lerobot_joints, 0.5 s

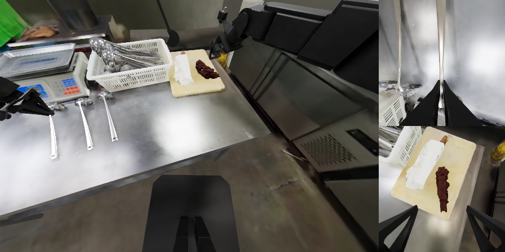R joints -84 26 88 -64 -85 -3 53, 766 -111 177, 47 32 -82, 58 -81 1, 99. L joints 74 -69 -102 37 -60 17 82, 487 635 60, -3 -32 -95, -35 89 -28, 7. Torso joints 107. Base. Camera 215 24 437, 50 0 -86, 1 -100 1
{"right_j1.pos": -84.3, "right_j2.pos": 26.0, "right_j3.pos": 88.0, "right_j4.pos": -64.2, "right_j5.pos": -84.9, "right_j6.pos": -2.7, "right_j7.pos": 52.9, "right_grip.pos": 99, "left_j1.pos": 74.1, "left_j2.pos": -68.7, "left_j3.pos": -101.9, "left_j4.pos": 37.3, "left_j5.pos": -59.9, "left_j6.pos": 17.3, "left_j7.pos": 81.5, "left_grip.pos": 7, "t1.pos": 106.6, "forward.pos": 0.0, "left.pos": 0.0, "turn_left.pos": 0.0}

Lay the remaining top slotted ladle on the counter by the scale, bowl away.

{"right_j1.pos": -84.3, "right_j2.pos": 26.0, "right_j3.pos": 88.0, "right_j4.pos": -64.2, "right_j5.pos": -84.9, "right_j6.pos": -2.7, "right_j7.pos": 52.9, "right_grip.pos": 100, "left_j1.pos": 73.5, "left_j2.pos": -68.4, "left_j3.pos": -101.9, "left_j4.pos": 36.8, "left_j5.pos": -59.8, "left_j6.pos": 17.5, "left_j7.pos": 80.9, "left_grip.pos": 26, "t1.pos": 106.6, "forward.pos": 0.0, "left.pos": 0.0, "turn_left.pos": 0.0}
